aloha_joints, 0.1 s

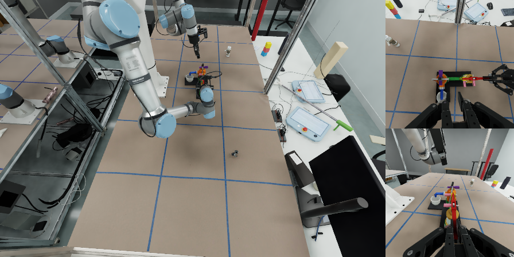R joints 41 -64 73 9 130 6, 447 -136 155, -2 86 -51, 100 6 5, 12. L joints -26 -143 -117 -58 -93 -77, 390 39 290, 26 2 -97, 7 -100 0, 26. Camera 402 -1118 1009, -2 56 -83, 100 6 1
[-0.447, -2.502, -2.033, -1.008, -1.615, -1.343, 0.29, 0.723, -1.115, 1.274, 0.158, 2.276, 0.100, 0.14]

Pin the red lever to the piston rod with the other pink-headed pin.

[-0.447, -2.502, -2.033, -1.008, -1.615, -1.343, 0.29, 0.706, -1.081, 1.155, 0.342, 2.237, 0.167, 0.03]
